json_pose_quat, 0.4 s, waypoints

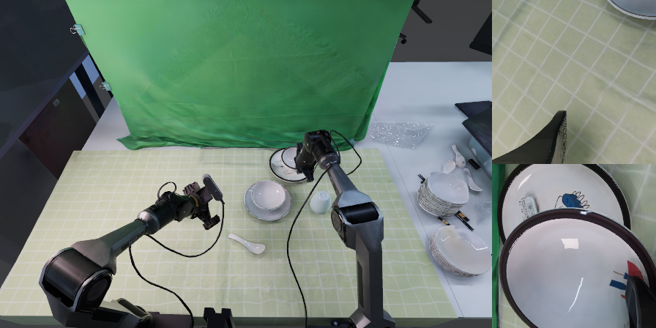R 505 -166 114, 26 7 -96, -93 -25 -26, 8. L 337 148 116, 50 -21 -84, -75 -59 -30, 98. Camera -104 -9 875, 63 4 -77, 6 -100 -1
{"right": {"position": [0.505, -0.166, 0.114], "rotation": [0.106, -0.785, 0.605, -0.081], "gripper": 0.008}, "left": {"position": [0.337, 0.148, 0.116], "rotation": [0.027, -0.847, 0.450, -0.282], "gripper": 0.098}}

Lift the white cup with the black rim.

{"right": {"position": [0.510, -0.165, 0.127], "rotation": [0.121, -0.780, 0.606, -0.095], "gripper": 0.000}, "left": {"position": [0.326, 0.205, 0.115], "rotation": [0.009, -0.904, 0.283, -0.320]}}
